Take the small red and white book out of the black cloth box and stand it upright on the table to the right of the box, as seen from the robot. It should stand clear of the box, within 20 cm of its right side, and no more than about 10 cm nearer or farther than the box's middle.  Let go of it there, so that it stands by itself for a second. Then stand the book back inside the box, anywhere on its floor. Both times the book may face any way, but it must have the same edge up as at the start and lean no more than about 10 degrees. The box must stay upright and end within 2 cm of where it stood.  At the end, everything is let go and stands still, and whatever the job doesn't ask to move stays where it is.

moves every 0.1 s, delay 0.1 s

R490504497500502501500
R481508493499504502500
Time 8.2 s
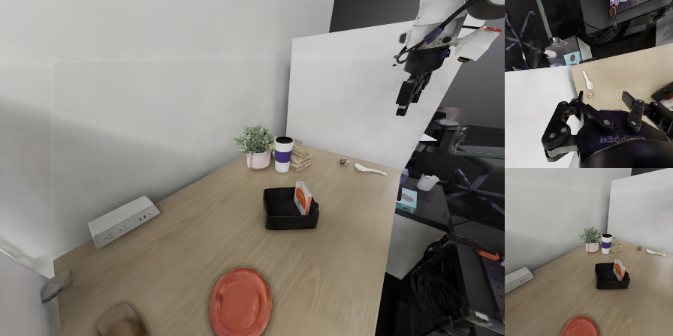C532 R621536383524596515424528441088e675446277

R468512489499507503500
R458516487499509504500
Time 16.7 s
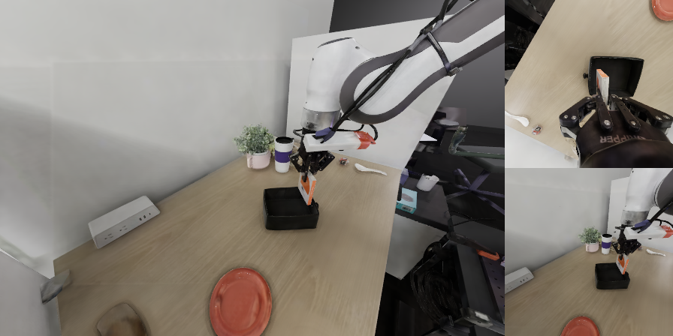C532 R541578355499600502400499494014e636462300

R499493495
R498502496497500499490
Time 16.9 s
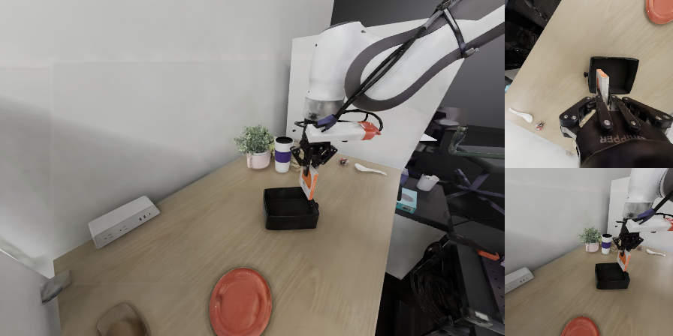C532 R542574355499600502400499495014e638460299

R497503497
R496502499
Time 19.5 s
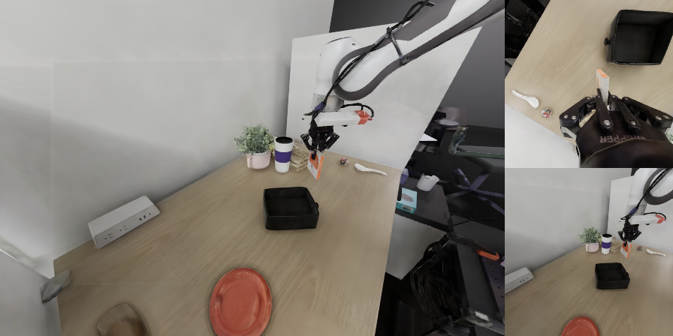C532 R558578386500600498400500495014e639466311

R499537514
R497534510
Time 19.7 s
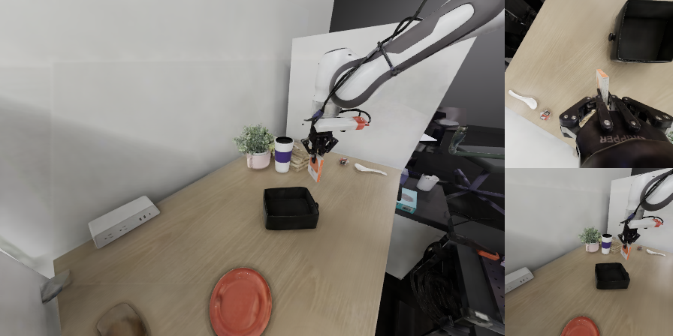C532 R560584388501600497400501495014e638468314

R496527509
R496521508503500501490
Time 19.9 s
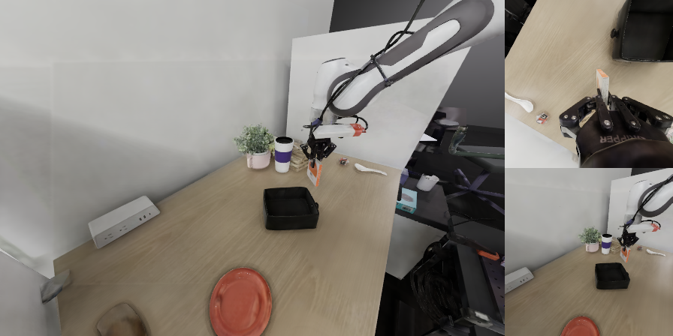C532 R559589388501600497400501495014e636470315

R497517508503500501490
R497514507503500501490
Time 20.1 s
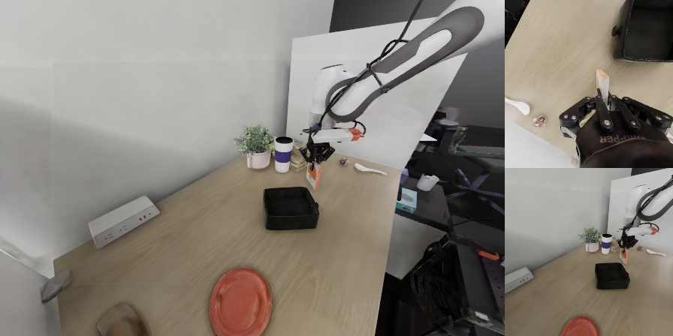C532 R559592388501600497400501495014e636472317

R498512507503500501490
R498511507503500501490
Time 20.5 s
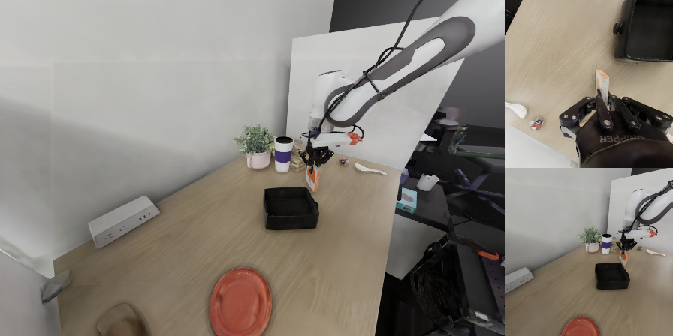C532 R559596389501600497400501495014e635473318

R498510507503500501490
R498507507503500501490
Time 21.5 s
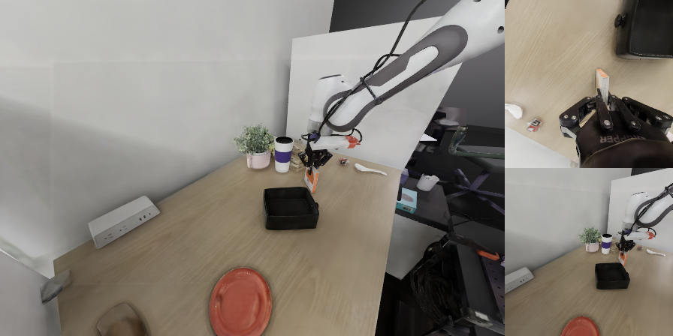C532 R559598391500600499400500495014e634474318

R500501498
R501500498
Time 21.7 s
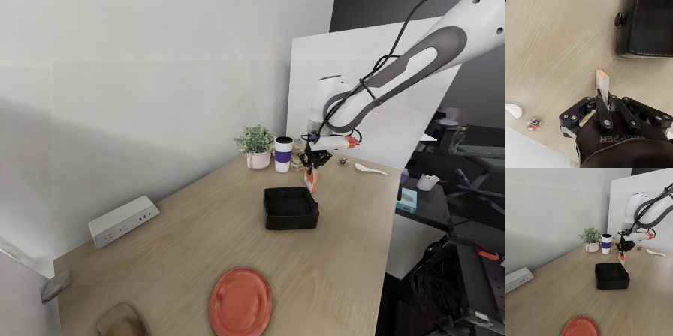C532 R558598391500600499400500495014e633475318

R501500498
R502500498
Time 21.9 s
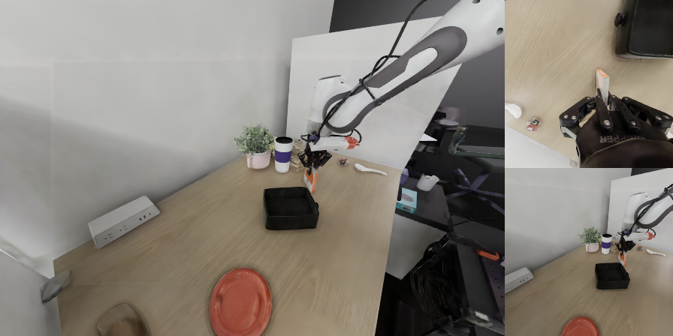C532 R558599391500600500400500494014e633475318

R502500498
R502500498
R502500498
R502500498
R502500498500500500540
R502500498500500500540
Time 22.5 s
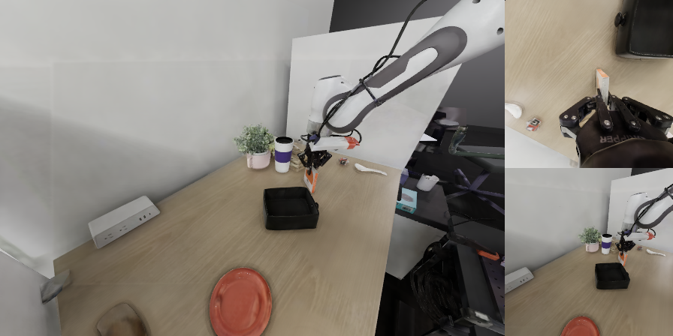C532 R558599391500600500400500494015e633475318

R502500499500500500540
R500498500500500500537
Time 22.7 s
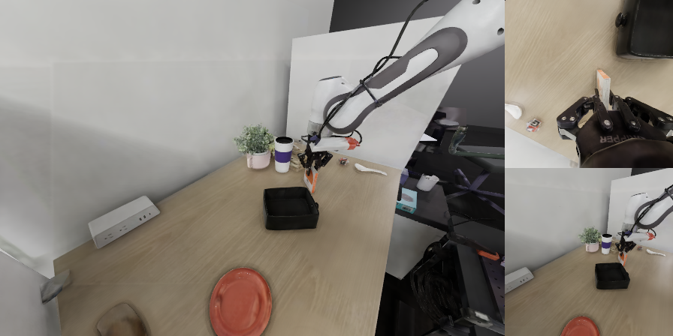C532 R559599390500600500400500494029e633474318

R499496501500500500528
R499496501500500500519
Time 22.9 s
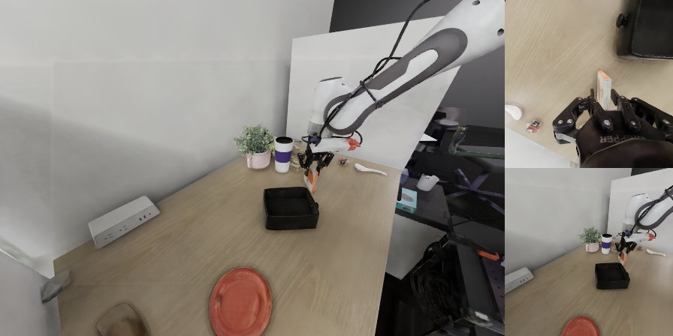C532 R559600390500600500400500494048e633474318

R499497501500500500509
R500498501
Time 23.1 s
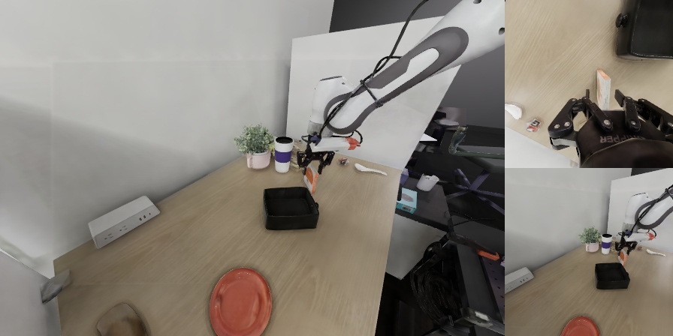C532 R559599390500600500400500494062e633474318

hold
hold
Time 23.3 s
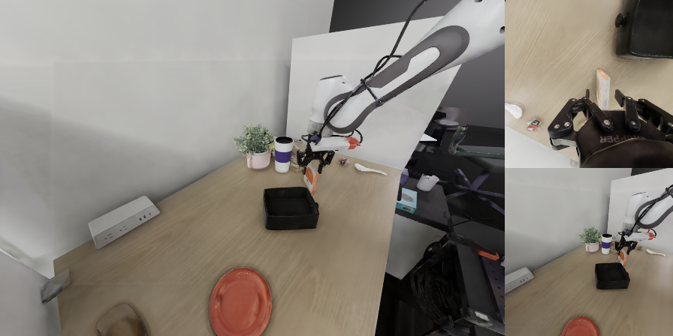C532 R559598390500600500400500494062e634474318

hold
hold
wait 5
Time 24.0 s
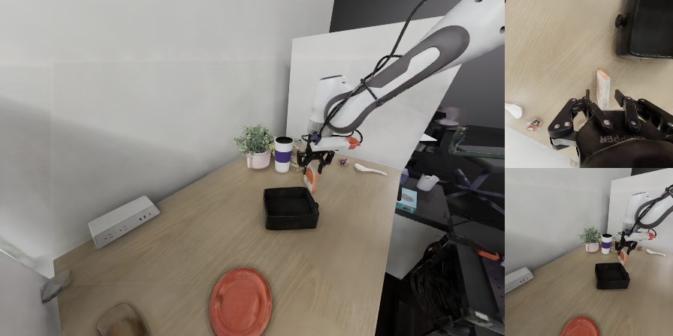C532 R559598390500600500400500494062e634474318

hold
hold
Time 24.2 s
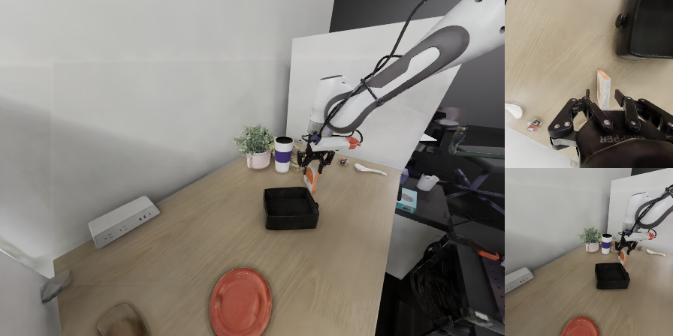C532 R559599390500600500400500495062e634474318

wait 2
R498500500500500500460
R498500500500500500460
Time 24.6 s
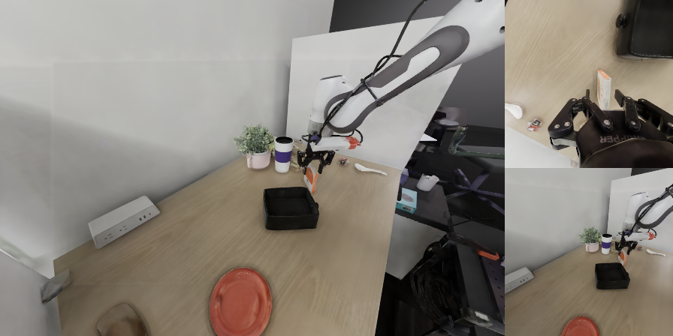C532 R559598390500600500400500495060e634474318

R498501500500500500460
R499501500500500500460
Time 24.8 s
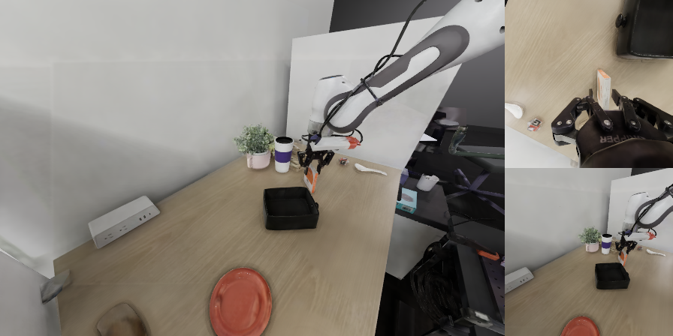C532 R559598390500600500400500495044e634474318

R499501500500500500461
R499501500500500500472
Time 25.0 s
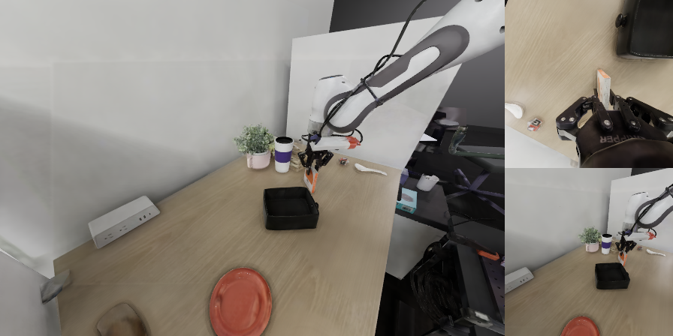C532 R559598390500600500400500495024e634474318

R499501500500500500481
R499501500500500500486
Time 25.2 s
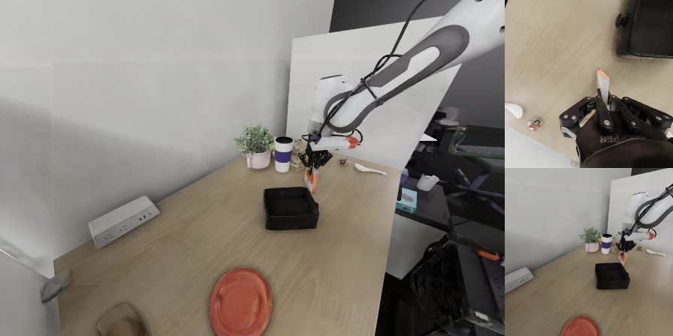C532 R559598390500600500400500495014e634474318

R499501500500500500486
R499501500500500500486
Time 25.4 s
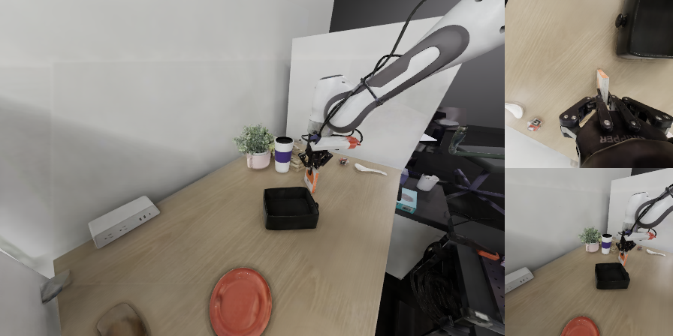C532 R559598390500600500400500495014e634474318

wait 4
R499493500
R499484500
R499472500
R501461500
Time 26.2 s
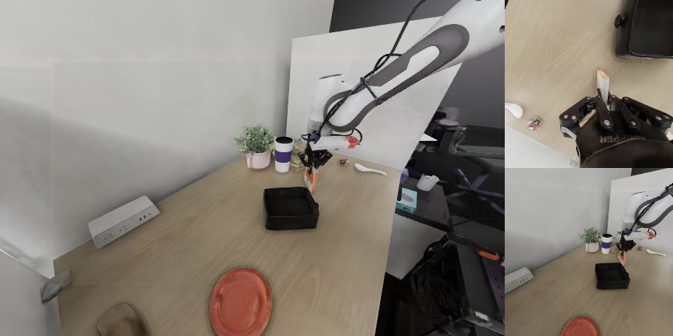C532 R558597390500600499400500494014e634474318

R502452499
R504447497
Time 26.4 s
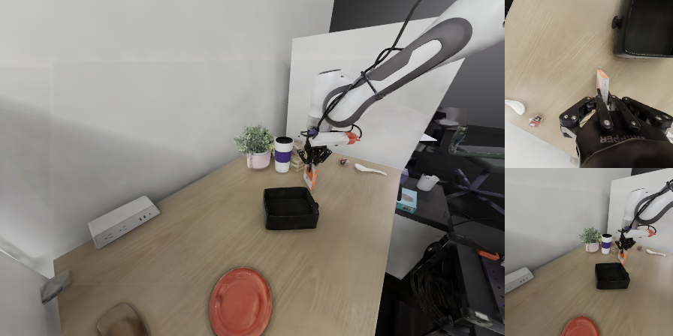C532 R558593391500600499400500494014e634473317

R505447496
R505449496
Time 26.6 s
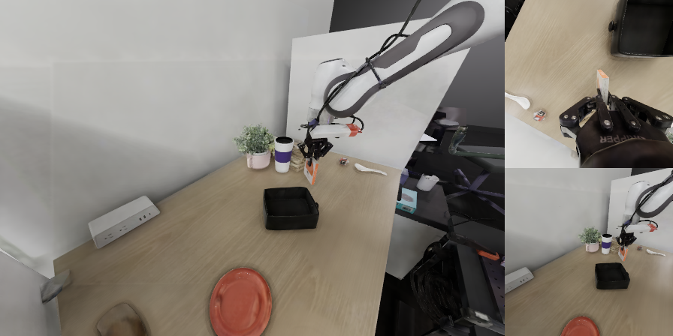C532 R557586391500600500400500494014e636471315

R505463496
R505477496
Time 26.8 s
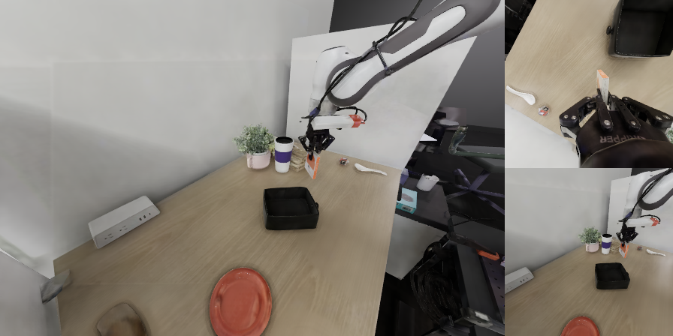C532 R558580391500600500400500494014e637469314

R504489496
R504495496
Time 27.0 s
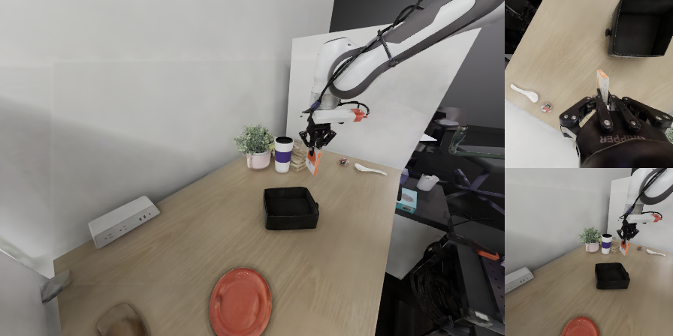C532 R558576391500600500400500494014e638467313

R504496496
R503496496
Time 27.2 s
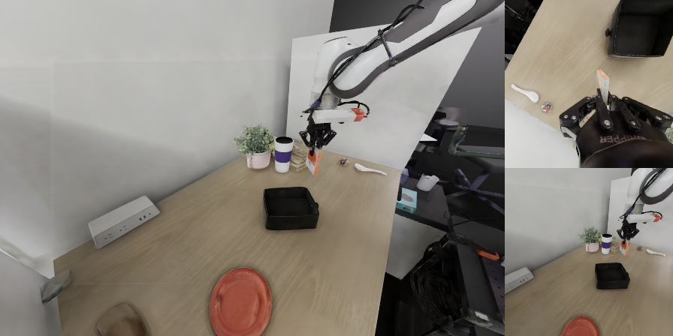C532 R558576391500600500400500494014e638467313

R503496496
R503496496
R503496496
R503497497
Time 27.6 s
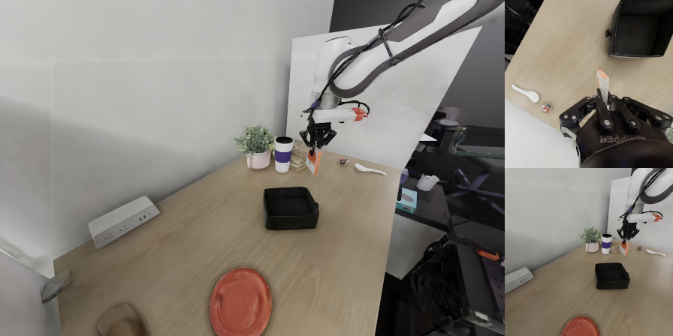C532 R558576391500600500400500495014e638467313

R503498498
R502500499
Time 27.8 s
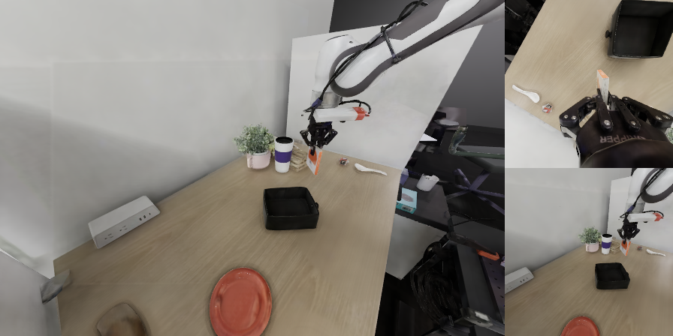C532 R558575390500600500400500495014e639466312

hold
hold
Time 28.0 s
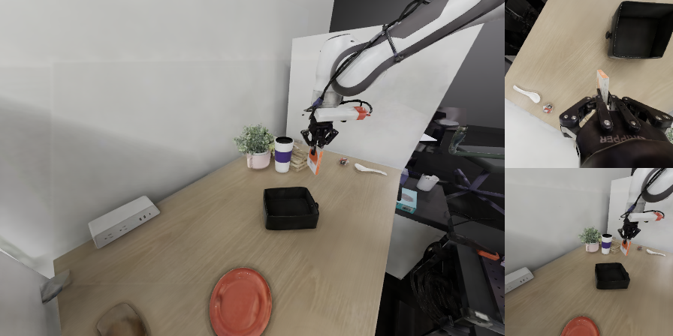C532 R559575390500600499400500495014e639466312

R499501502
R499501502
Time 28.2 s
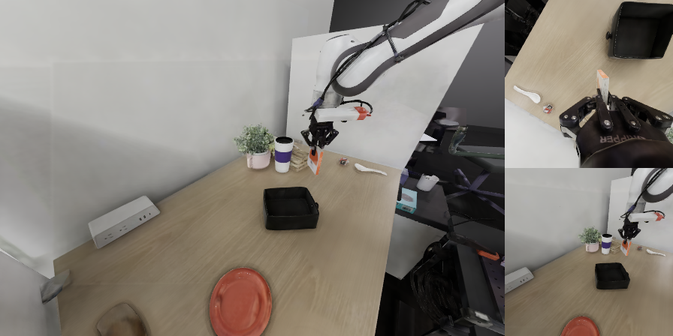C532 R559575390500600499400500495014e639466312

R499501502
R498501502
R498501501
R498501501
R498501501
R491499493
R484498484
R475497473
R470495465
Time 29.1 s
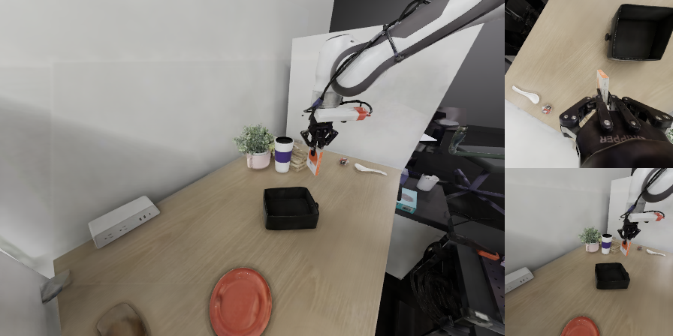C532 R557575388500600499400500493014e639466311

R472495466
R472494465
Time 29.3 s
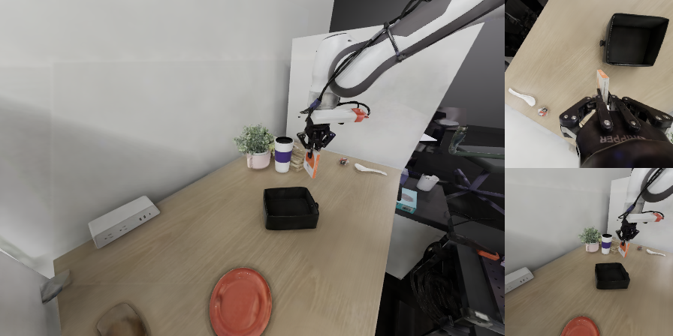C532 R552575383499600499400499492014e638466310

R474494465
R474494465501503499490
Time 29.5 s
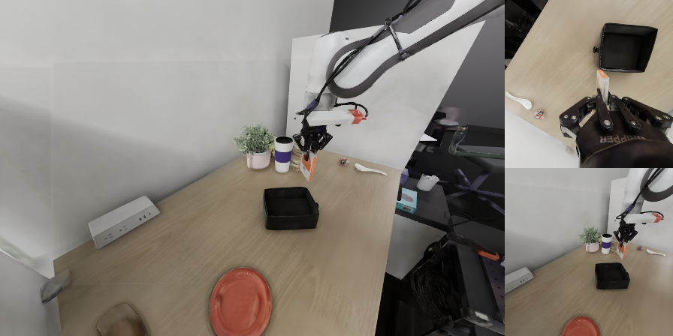C532 R548574378499600498400499492014e636466308

R473495463501503498490
R472495462502502498490
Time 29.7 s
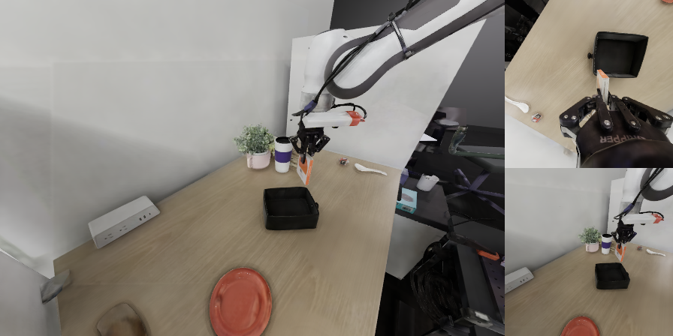C532 R543574372498600498400498492014e635466307

R475496466502502498490
R475496467502502498490
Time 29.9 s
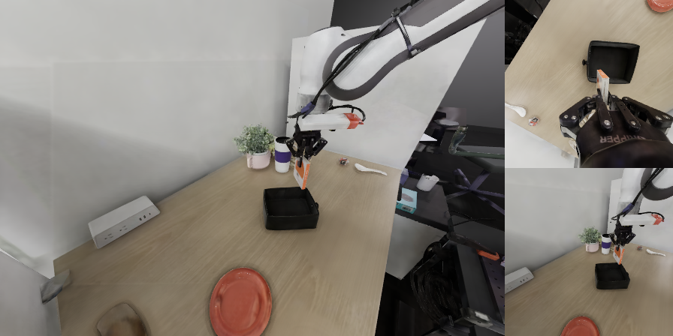C532 R539574366498600498400498492014e634466305

R474497469502503498490
R482497480502503498490
